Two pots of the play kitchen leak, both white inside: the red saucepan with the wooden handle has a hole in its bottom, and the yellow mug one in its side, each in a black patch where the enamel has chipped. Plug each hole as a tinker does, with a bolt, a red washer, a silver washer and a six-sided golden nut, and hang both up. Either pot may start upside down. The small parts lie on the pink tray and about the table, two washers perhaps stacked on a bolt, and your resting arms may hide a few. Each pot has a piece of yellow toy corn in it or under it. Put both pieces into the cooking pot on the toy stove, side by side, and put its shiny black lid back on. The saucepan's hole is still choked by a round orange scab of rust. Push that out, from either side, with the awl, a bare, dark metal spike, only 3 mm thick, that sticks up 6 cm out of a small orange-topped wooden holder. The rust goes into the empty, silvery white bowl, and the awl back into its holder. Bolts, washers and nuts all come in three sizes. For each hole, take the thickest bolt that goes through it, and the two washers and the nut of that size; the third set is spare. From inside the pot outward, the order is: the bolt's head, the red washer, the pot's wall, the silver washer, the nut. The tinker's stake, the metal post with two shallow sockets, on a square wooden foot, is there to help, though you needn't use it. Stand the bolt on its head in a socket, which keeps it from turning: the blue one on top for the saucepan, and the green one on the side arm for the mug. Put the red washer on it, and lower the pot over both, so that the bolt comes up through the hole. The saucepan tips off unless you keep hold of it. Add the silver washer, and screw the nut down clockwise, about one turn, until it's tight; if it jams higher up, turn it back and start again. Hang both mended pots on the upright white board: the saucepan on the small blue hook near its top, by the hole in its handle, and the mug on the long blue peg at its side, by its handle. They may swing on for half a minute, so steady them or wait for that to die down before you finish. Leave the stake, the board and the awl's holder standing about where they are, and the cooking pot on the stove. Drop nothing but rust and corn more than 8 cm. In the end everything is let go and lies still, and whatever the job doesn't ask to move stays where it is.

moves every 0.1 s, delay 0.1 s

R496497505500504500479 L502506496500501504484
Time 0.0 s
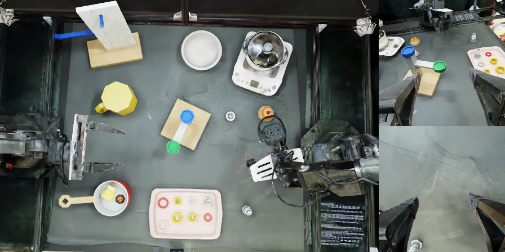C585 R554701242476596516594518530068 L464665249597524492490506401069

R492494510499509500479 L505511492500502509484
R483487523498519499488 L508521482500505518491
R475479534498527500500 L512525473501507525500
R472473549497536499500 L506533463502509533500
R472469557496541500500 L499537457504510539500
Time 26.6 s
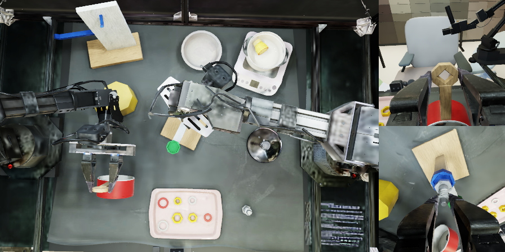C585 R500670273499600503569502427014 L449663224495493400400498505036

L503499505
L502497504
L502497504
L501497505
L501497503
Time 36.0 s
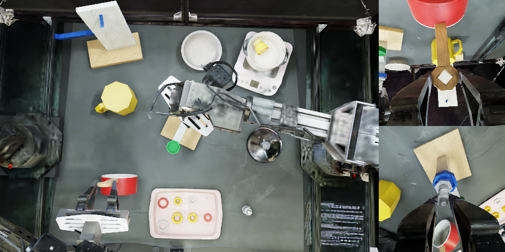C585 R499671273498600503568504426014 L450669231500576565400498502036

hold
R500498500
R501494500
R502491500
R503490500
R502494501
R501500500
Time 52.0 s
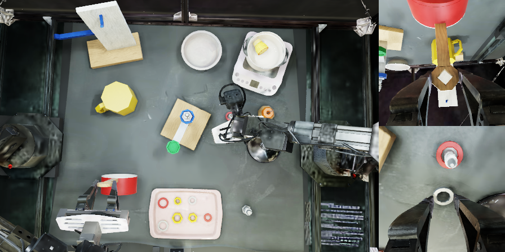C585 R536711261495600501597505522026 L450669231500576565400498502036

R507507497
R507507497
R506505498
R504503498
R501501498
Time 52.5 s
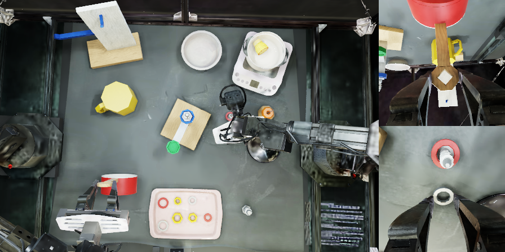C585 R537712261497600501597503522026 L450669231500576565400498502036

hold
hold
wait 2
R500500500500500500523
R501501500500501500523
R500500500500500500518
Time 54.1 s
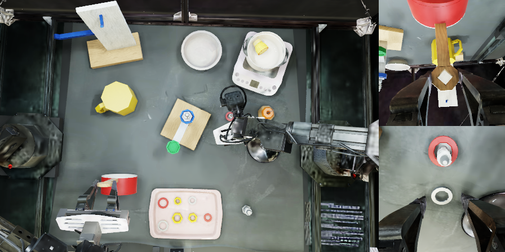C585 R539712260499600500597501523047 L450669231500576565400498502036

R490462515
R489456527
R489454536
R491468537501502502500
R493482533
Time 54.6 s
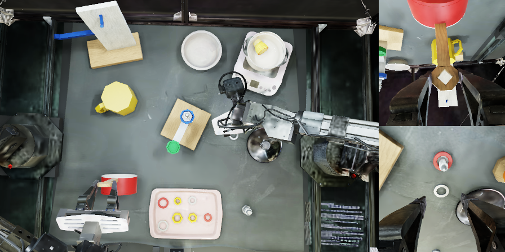C585 R536698269499600500597501524047 L450669231500576565400498502036

R494498523
R496510514
R497513507
R498510504
R501506503
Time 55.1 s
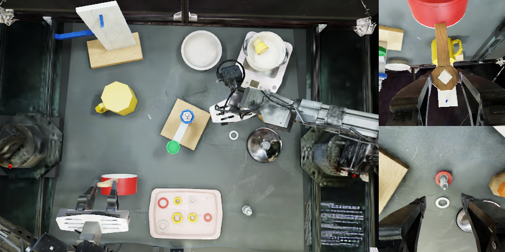C585 R534700274497600501597503523047 L450669231500576565400498502036

R502503503
R502502503
R503502503
R503501503
R502501503
R501500502
R501500502
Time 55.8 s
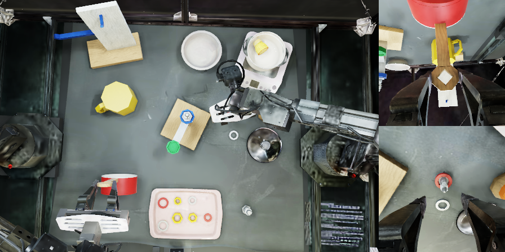C585 R534701275497600501597502523047 L450669231500576565400498502036

hold
hold
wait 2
R500504500
R500509502
R501517502
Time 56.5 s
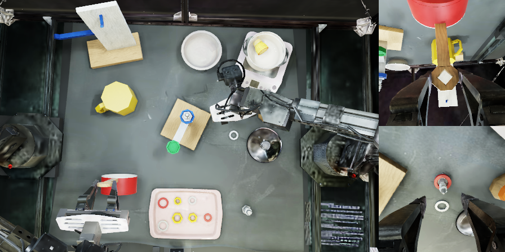C585 R534702275497600501597503523047 L450669231500576565400498502036

R500522501
R501521501
R501519500
R501513500
R501509499
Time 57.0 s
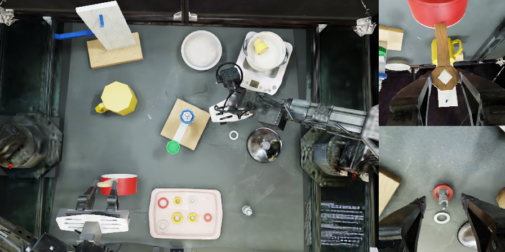C585 R535709276497600501597503523047 L450669231500576565400498502036

R500505500
R500502500
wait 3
R500502500
hold
hold
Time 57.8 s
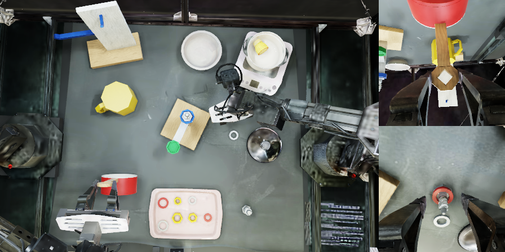C585 R535711275497600501597502523047 L450669231500576565400498502036

hold
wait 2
R500500500500500500460
R500500500500500500460
R500500500500500500468
R500500500500500500475
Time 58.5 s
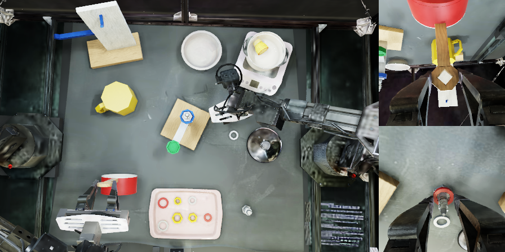C585 R535711275497600501597502523026 L450669231500576565400498502036

R500500500500500500475
R500500500500500500475
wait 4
R499499500
R499498501
R498495501
R497493501
R496489501
R495486501
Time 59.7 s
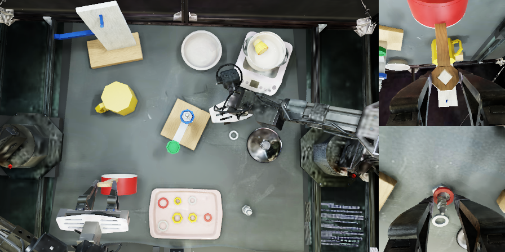C585 R536710275499600500597501523026 L450669231500576565400498502036

R494482503
R493479502
R495479502
R495477502
R494472502
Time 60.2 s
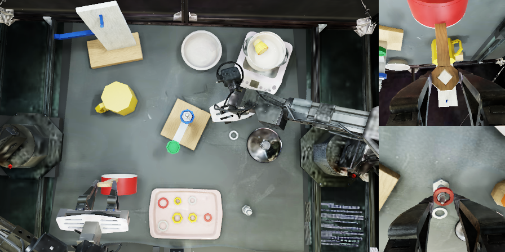C585 R536705275500600500597500523026 L450669231500576565400498502036

R492467502501502502490
R486457501500508500490
R481449501500513499490
R471439499500520497490
R464433496501525496490
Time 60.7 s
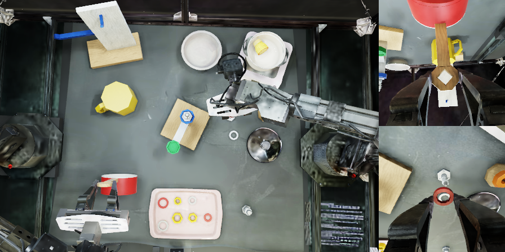C585 R530688277503600500600497506026 L450669231500576565400498502036

R457434492501527496490
R452435490502528498490
R449440489503526502490
R447445488503524505490
R454459487503519506490
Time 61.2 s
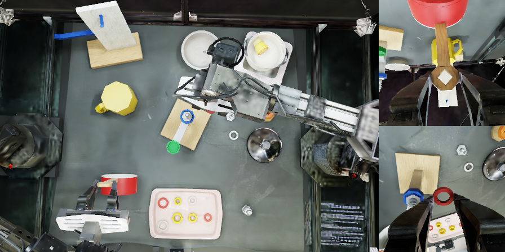C585 R510662276505600500592496461026 L450669231500576565400498502036

R463470487502515507490
R476486490502510506490
R485496492501506504490
R492502495500502503490
R496502496
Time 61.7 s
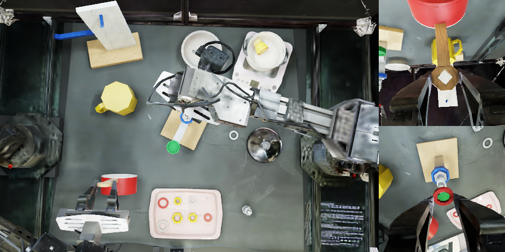C585 R501658274500600502585501447026 L450669231500576565400498502036

R498500496
R500498496
R500495496
R500494496
R500495496
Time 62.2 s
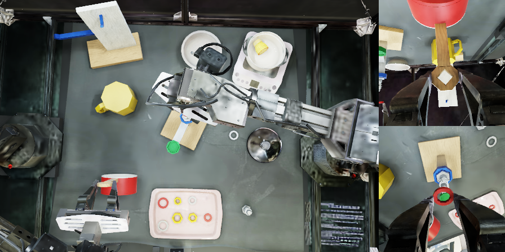C585 R500659274499600502585502447026 L450669231500576565400498502036

R500494496
R501494497
R500495496
R500495498
R500497499
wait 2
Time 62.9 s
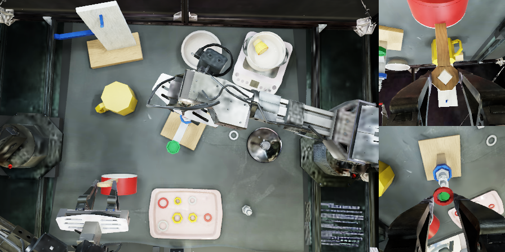C585 R500658273498600502585503447026 L450669231500576565400498502036

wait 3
R500504499
R500508499
R500514500
R500519500
R500518500
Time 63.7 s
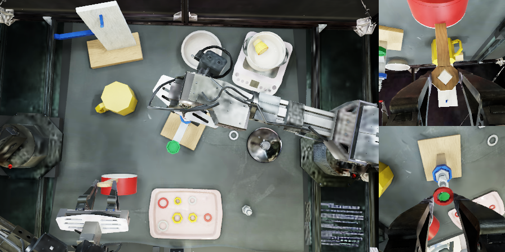C585 R500662273498600502585503447026 L450669231500576565400498502036

R501516500
R501511500
R501508500
R501505501
R501503501
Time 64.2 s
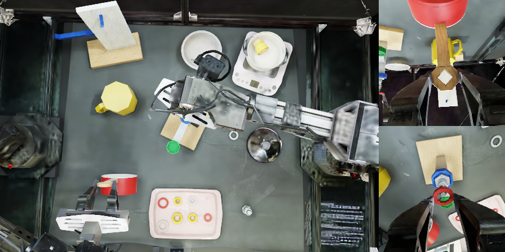C585 R500666273498600502585503447026 L450669231500576565400498502036

hold
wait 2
R501503501
R500504501
R499504500
R500505501
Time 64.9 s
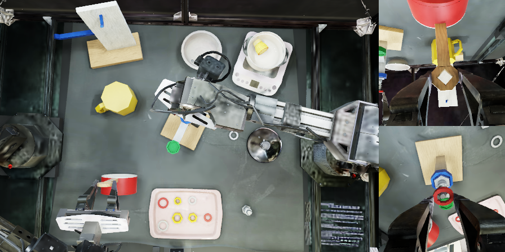C585 R500667273498600502585503447026 L450669231500576565400498502036

R500504501
R500505501
R500505500
R500505500
R500505501
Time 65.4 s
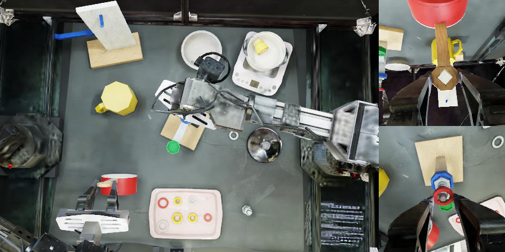C585 R500669273498600502585503447026 L450669231500576565400498502036

R500506500
R500506500
R500506501
R500505501
R500505501
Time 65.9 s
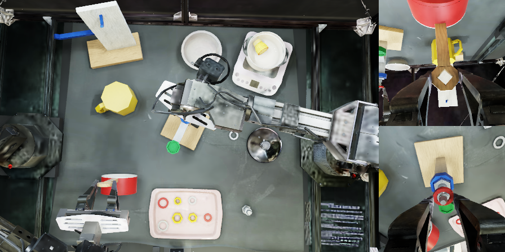C585 R500671273498600502585503447026 L450669231500576565400498502036

R500506501
R499505501
R500506500
R500506501
R500507500
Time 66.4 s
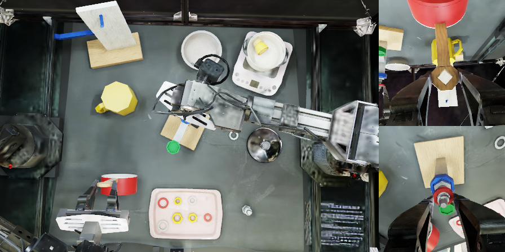C585 R500672273497600502585503447026 L450669231500576565400498502036

R500507501
R500507500
R500507501
R500508500
R500508501
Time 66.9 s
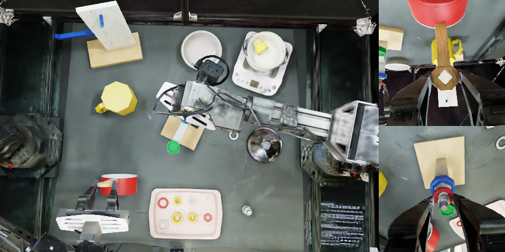C585 R500674273497600502585504447026 L450669231500576565400498502036

R501509501
R500508501
R500507501
R500508501
R500509501
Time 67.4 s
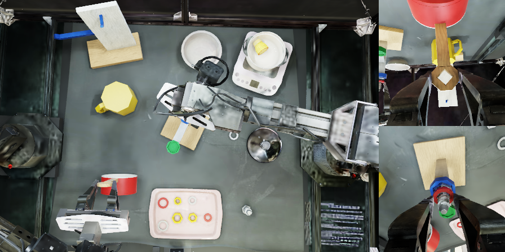C585 R500675273497600502585504447026 L450669231500576565400498502036

R500509500
R500508501
R500509501
R501510501
R501511501
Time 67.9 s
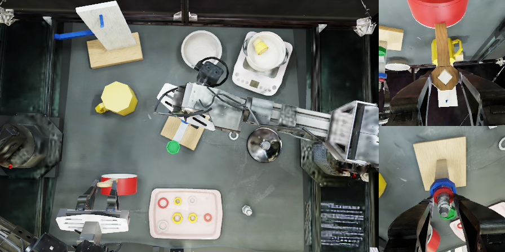C585 R500676273496600502585504447026 L450669231500576565400498502036

R500500500500500500490
hold
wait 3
R500501500500500500520 L500496500
R500501501500500500520 L500492500
R499501501500500500515 L501484503499497501490
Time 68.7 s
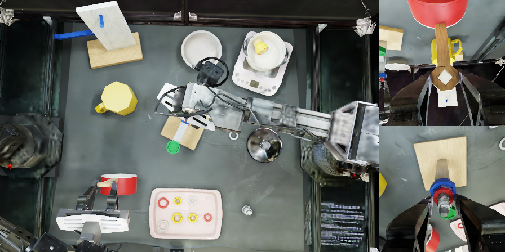C585 R500676273496600502585505447043 L450668231499575566400498502036

L502478505497495501490
R500495501 L504475513492487502490
R499490501 L506475522487480502490
R503478502499502501500 L508478532482472502490
R507467504499503502500 L509481538478467502490
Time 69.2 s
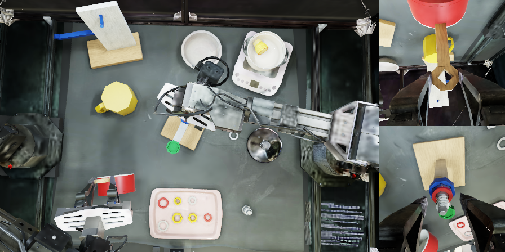C585 R501674273497600502585503447044 L451660236484582554402492482036

R522463508498508504486 L510479542475465501490
R535462513497512504487 L511477543474464499490
R553476517496514504492 L509471545472465496490
R565491518496514503500 L509468546472466493490
R570506516499510501500 L509465548473470489490
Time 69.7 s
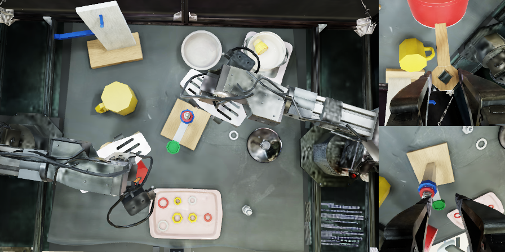C585 R518662277493600498576504435031 L455651255467594504425476439036

R571515515501506499500 L509464548474472486490
R570523510502502498500 L516475537474480481490
R571528508502500496500 L523487528475486477490
R567531504502499496500 L540505511476492471490
R563534501502499495500 L552518500476495467490
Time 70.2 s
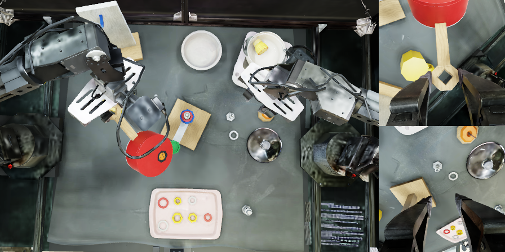C585 R549670280495600501573505432031 L464645270497592461437468429036

R549536500502499496500 L559528498478492464490
R537538498501499496500 L562531503480487463490
R522535498500499497500 L557532520485478466490
R512531500 L553532533488472469490
R506523501 L538535548493466475490
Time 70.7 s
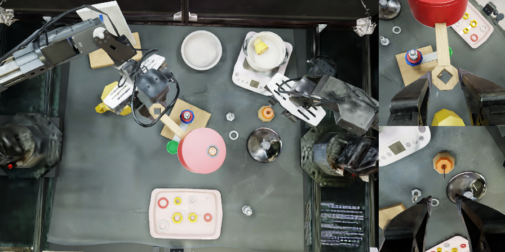C585 R563683279497600504574505433031 L489660272550568446438484423036

R504518501 L526538559496463481490
R503513501 L509542565499462489490
R503509501 L496545567501462494490
R504507500499499497500 L481547563503465500490
R503506501 L471549559503466504490
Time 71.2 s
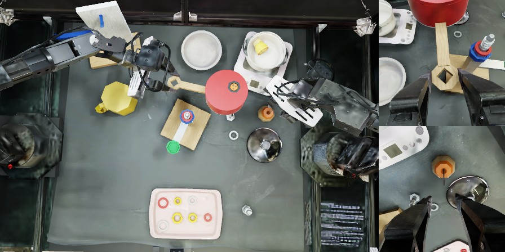C585 R564686279497600504574505433031 L494679297580557483482495402036

R503507500 L467548548502471506490
R503506500 L466547540501476507490
R502505500 L472540528500483506490
R501503500 L479535518499487505490
L488524510499492503490
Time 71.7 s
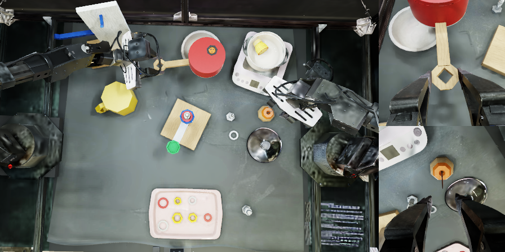C585 R564687279499600503575503433031 L483697312576564510513501401036

L492518506499495501490
L495511504499497500490
L497506503
L497503503
L496503502
